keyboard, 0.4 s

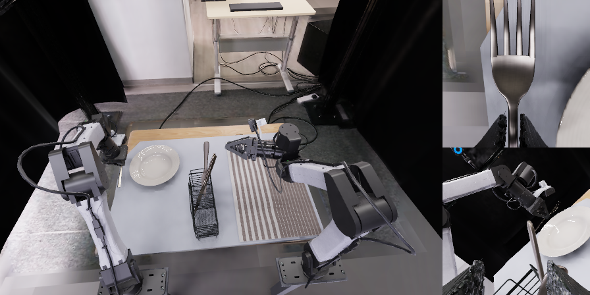R 24 569 470, -99 2 17, 14 68 72, 47. L -429 769 542, 0 99 13, 100 -1 7, 13. Camera 815, -1 78 63, 100 1 0

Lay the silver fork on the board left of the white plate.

R> a10 f10 w6 i6 q7 l3 z6 L> d1 f8 x13
